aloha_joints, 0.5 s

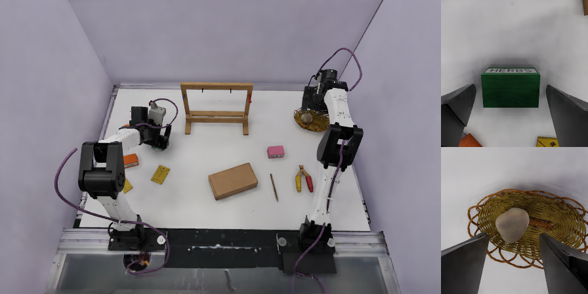R joints -10 139 130 -53 0 -2, 548 -395 92, 46 -8 -88, -16 -99 0, 61. L joints -1 105 61 -11 10 13, 415 287 38, 55 -17 -82, -28 -96 1, 91. Camera -149 10 974, 50 0 -87, 1 -100 1
[-0.017, 1.829, 1.057, -0.190, 0.173, 0.234, 1.00, -0.170, 2.423, 2.263, -0.917, 0.003, -0.037, 0.68]

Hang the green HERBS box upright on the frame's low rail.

[-0.017, 1.829, 1.057, -0.190, 0.173, 0.234, 1.00, -0.168, 2.414, 2.284, -0.931, 0.007, -0.036, 0.68]
